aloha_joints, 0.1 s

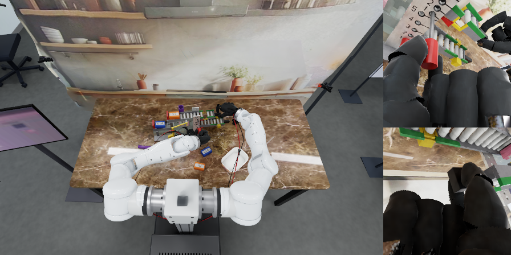R joints -43 -59 49 -46 -27 -39 11, 620 -183 169, -12 85 -51, -99 -14 1, 11, tips 16 -133 202, 20 -152 185, -24 -127 100, -12 -128 91, 9 -120 81. L joints 46 -69 -16 -96 145 -41 -5, 491 -68 156, 85 25 -46, 14 -96 -25, 16, tips -17 130 201, -11 149 190, -28 125 101, -16 123 93, 2 118 87. Camera -164 -33 1264, 53 1 -85, 3 -100 0
[0.800, -1.212, -0.279, -1.670, 2.528, -0.716, -0.093, 0.16, -0.017, 0.130, 0.201, -0.011, 0.149, 0.190, -0.028, 0.125, 0.101, -0.016, 0.123, 0.093, 0.002, 0.118, 0.087, -0.751, -1.026, 0.853, -0.797, -0.474, -0.681, 0.196, 0.11, 0.016, -0.133, 0.202, 0.020, -0.152, 0.185, -0.024, -0.127, 0.100, -0.012, -0.128, 0.091, 0.009, -0.120, 0.081]

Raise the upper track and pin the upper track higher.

[0.809, -1.202, -0.257, -1.703, 2.498, -0.728, -0.132, 0.00, -0.017, 0.130, 0.201, -0.010, 0.149, 0.190, -0.028, 0.125, 0.101, -0.016, 0.123, 0.093, 0.002, 0.118, 0.086, -0.751, -1.026, 0.853, -0.797, -0.474, -0.681, 0.196, 0.00, 0.016, -0.133, 0.202, 0.020, -0.152, 0.185, -0.024, -0.127, 0.100, -0.012, -0.128, 0.091, 0.009, -0.120, 0.081]
